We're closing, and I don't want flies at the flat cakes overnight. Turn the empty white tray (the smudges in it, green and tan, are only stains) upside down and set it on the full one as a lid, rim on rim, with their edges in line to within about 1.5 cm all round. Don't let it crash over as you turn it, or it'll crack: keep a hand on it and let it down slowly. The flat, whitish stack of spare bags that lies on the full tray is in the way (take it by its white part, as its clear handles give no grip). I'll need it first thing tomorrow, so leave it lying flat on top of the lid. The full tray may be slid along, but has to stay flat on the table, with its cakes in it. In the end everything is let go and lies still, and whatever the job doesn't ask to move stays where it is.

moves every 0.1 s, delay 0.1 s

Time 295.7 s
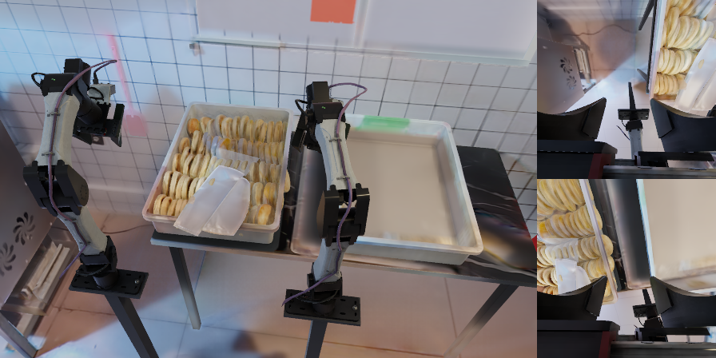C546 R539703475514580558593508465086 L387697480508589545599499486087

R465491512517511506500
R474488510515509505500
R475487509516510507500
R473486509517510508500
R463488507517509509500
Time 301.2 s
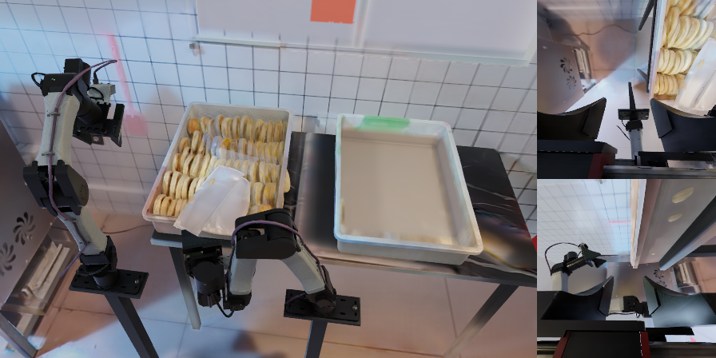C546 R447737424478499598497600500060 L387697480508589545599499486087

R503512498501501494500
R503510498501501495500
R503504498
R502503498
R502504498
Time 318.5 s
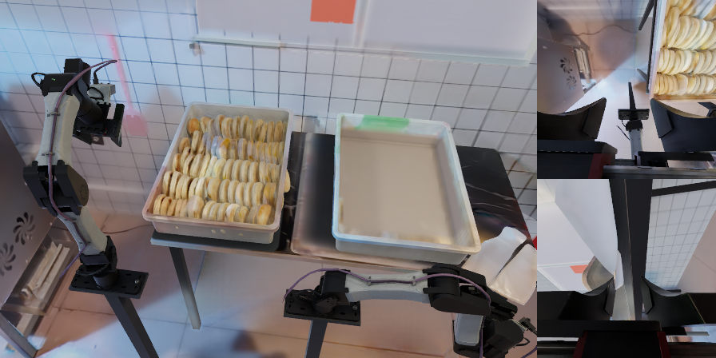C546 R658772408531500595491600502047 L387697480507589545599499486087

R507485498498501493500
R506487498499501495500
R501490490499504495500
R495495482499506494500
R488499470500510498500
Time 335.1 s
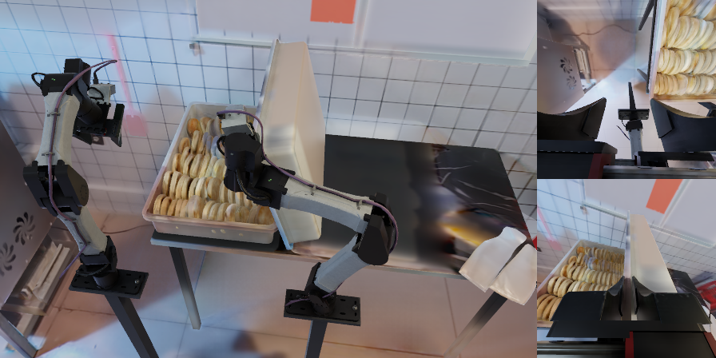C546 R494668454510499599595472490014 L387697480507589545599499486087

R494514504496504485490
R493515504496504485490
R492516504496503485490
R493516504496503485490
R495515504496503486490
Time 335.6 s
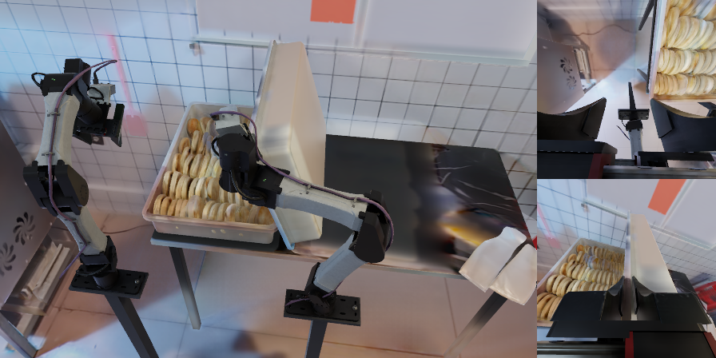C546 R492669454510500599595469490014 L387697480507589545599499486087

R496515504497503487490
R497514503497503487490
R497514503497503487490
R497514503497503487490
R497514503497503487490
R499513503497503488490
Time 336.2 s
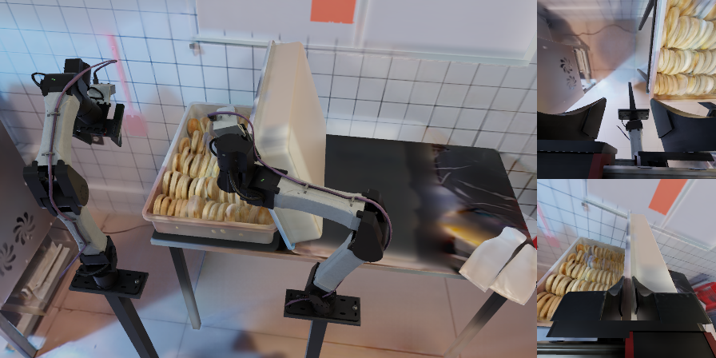C546 R491669455510500599594467490014 L387697480507589545599499486087

R501512503497503489490
R501512503497503489490
R501512503497503489490
R502511502497503490490
R503511502497503490490
R503510502497503490490
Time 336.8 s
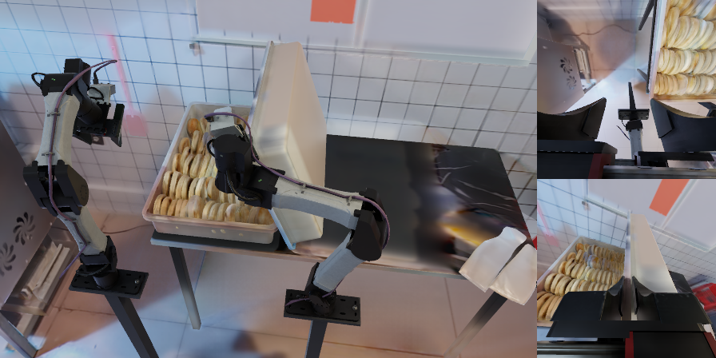C546 R490670455510500599594466490014 L387697480507589545599499486087

R503510502497503490490
R503510502497503490490
R503510502497503490490
R503510502497503490490
R503510502497503490490
R503510502497503490490
R503510502497503490490
R498507501498504494490 L509495512503496495500
R493503501498504497490 L518491523506491490500
R493503501498504498490 L517490524507491490500
R494502501499504497490 L524486531508492488495
R495500500500504496490 L528483535509493487495
R495500501500503495490 L532481537510493486500
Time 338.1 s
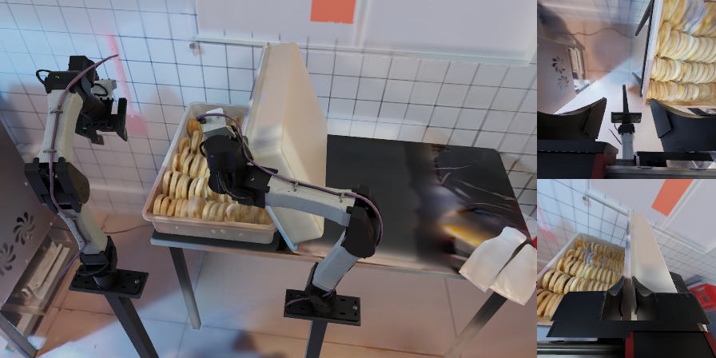C546 R487671455511501599592461491014 L391696485510587548599492494084

R493501501500503494490 L535482537510494485495
R493501501500503495490 L537481536510494484495
R493500501500503495490 L538479537510495484500
R493500501500503496490 L540478537509495484494
R494499502501503496490 L541478536509496483494
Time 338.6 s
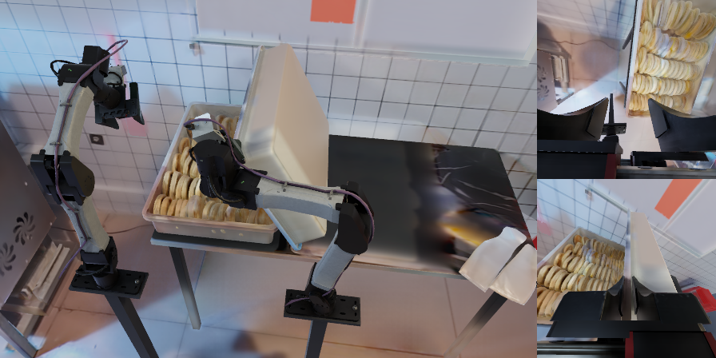C546 R482675455510502599588454491014 L402692495518582555598480498078

R495497501501503497490 L540479533508496484500
R495497502501503498490 L542480531508497483495
R495497501501503497490 L544478531508497483495
R494497501501503497490 L544478529508497483500
R494497501502503498490 L545478529508497483494
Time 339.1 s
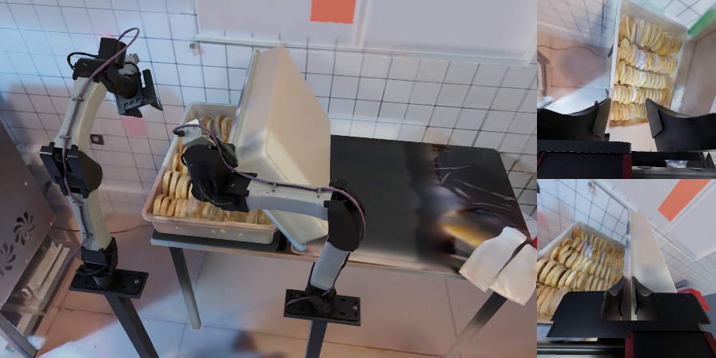C546 R478679456511502599584447492014 L417688505528575560594465500068

R494497501502503498490 L546478527508498483494
R495496501502503498490 L545478526508498483500
R495497501502503498490 L547477525508498483494
R496497500501503498490 L548477524508498483495
R496497500501502498490 L547476523508498484500
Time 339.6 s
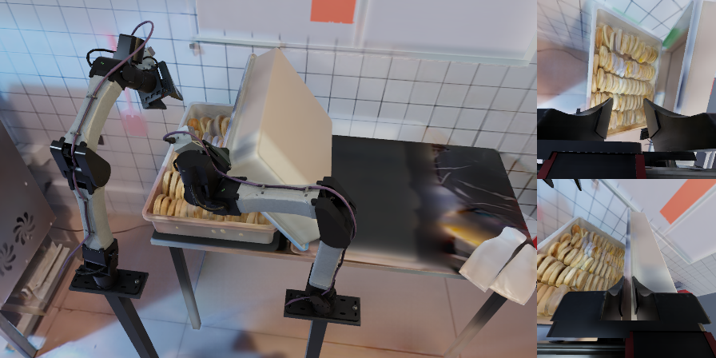C546 R474684457511502599580440492014 L434684512538566564586450500059

R496497500501502498490 L547477522508498484494
R496498500501502497490 L547478522508497484494
R496499500501502497490 L545479520508497485500
R496500500501502497490 L547481518508497486500
R497499500 L545483516508497488500
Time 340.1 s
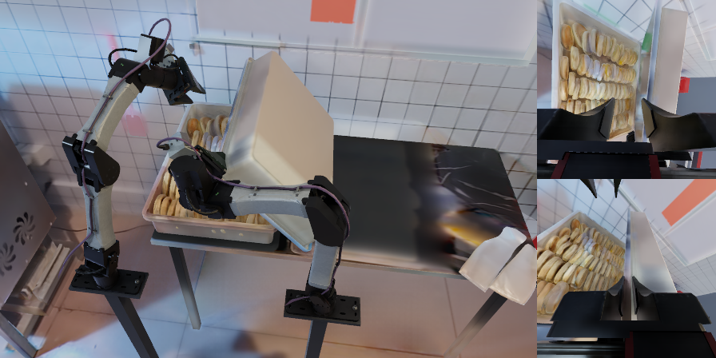C546 R471688457512503599576435493014 L453681515549558565578437498052

R498497500501502499490 L541485515508496489500
R500494500 L527486514507496491500
R501491500 L521489513506496493500
R501489500502501502490 L518495511505497495500
R502489500502501502490 L519500509504498496500
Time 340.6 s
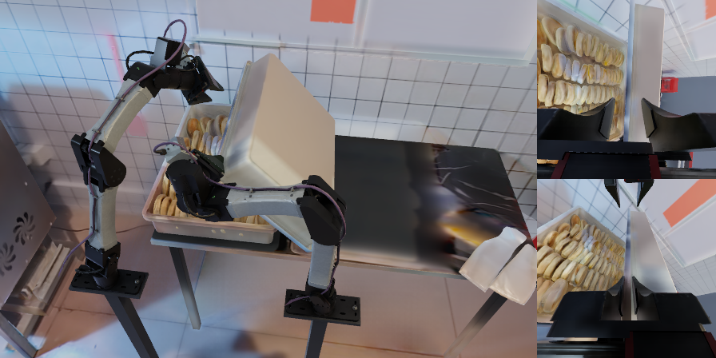C546 R470690457512503599573432493014 L465679515554552567572431495052

R501489500502501502490 L520503508503499497500
R502489500502501503490 L515503508503498498500
R502490500502501502490 L511502509503498498500
R502491500 L509504509502498499500
R502493500 L509505507
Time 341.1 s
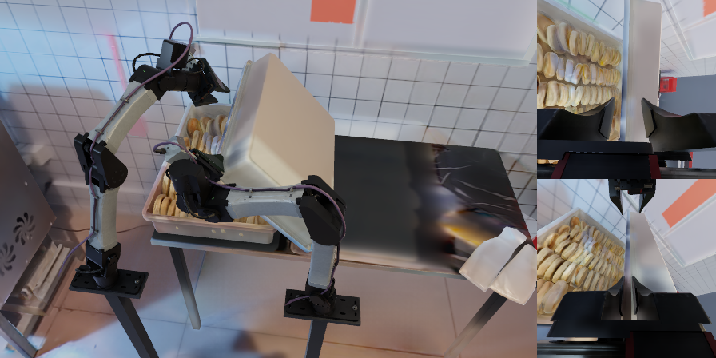C546 R470690457512502599574433492014 L470679514555550567572430494052

R502495500 L510506505501499499500
R502497500 L510507504501500499500
R502498500 L508504505
R502498500 L507501506
R502499500 L506496507503499498500
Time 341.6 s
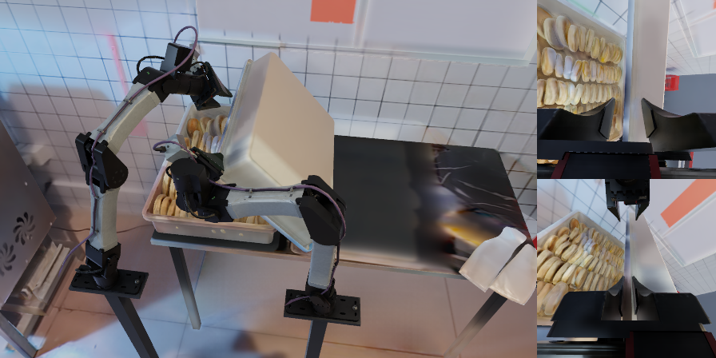C546 R470688457513501599574434491014 L471683513555553565573432494052

R501498500 L505493507504499498500
R501499500 L505492507504499498500
R501499499 L505492507504499497500
R501499499 L504492507504499498500
R501499500 L503494506503499498500
L502497505
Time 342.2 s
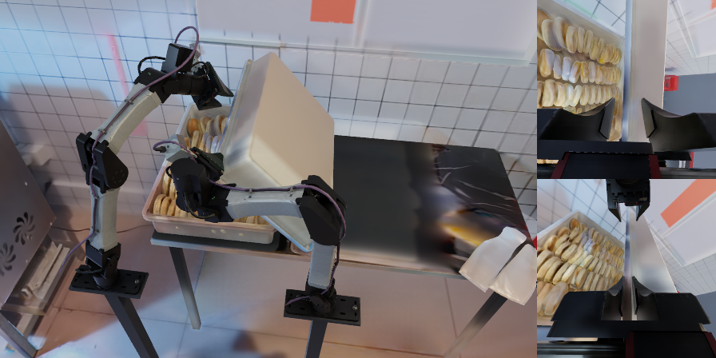C546 R470688457513501599574434491014 L472683514555551566572431493052

L502498503
L501498501
hold
hold
hold
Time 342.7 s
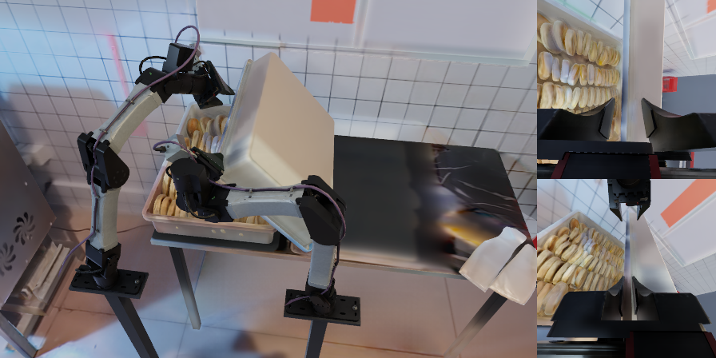C546 R470688457513501599574434491014 L473682515555550567572431493052

hold
L502502503502499500500
L505504506504497501500
L509511504503498502500
L510520502501498502500
L507521500
L504518499498499502500
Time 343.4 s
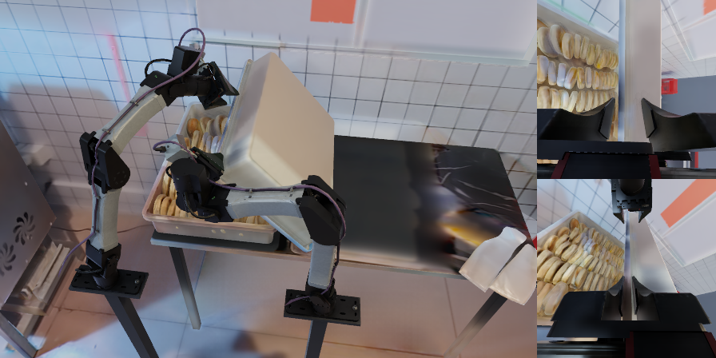C546 R470688457513501599574434491014 L476683516554547569572431491052

L502510498
L502508497
L501510497
L500510496498500501500
L500508495498501501500
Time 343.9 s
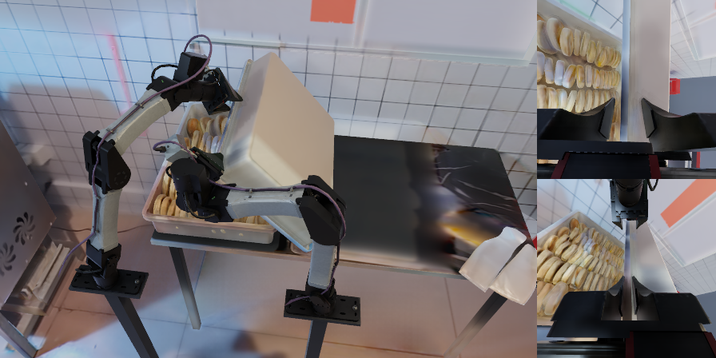C546 R470688457513501599574434491014 L478688516553549569573432493052

L500508495
L500510495
L500511494498501502500
L499511494498501502460
L498508495498501502460
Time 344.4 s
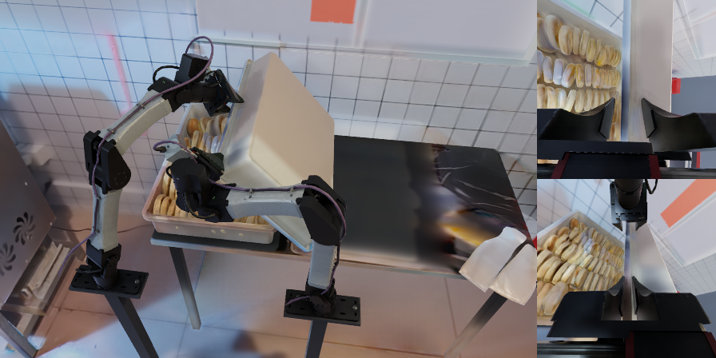C546 R470688457513501599574433491014 L479689515554550568573432493044

L497509495498500502465
L499508493498502502486
L499508493497502502486
L499508493497502502486
L499508493497502502490
L499508493497502502490
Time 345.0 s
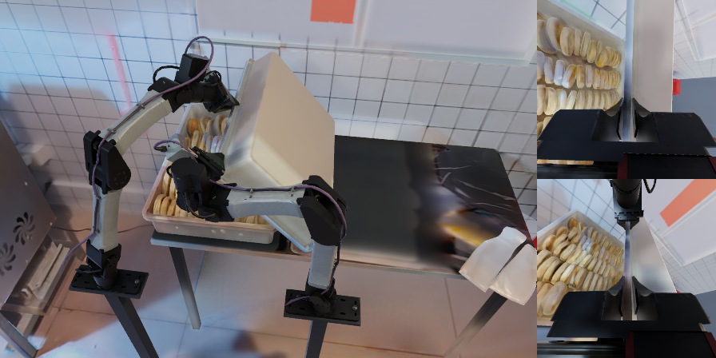C546 R470688457513501599574434491014 L479689516552549569573432493015

L499508494497501502490
L499507494497501502490
L499507494497502502490
L499507494497502502490
L500507494497502502490
L500506494497501501490
L500506494497501501490
L500506494497501501490
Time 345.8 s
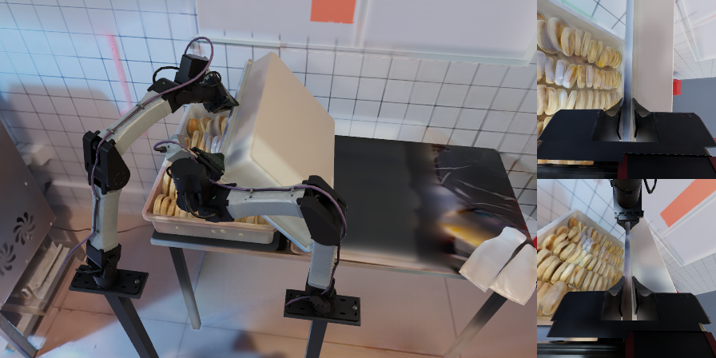C546 R470688457513501599574433491014 L479689516552549570573432493014

L500506495498501501490
L501505496
L501504496
L502504497
L502504497
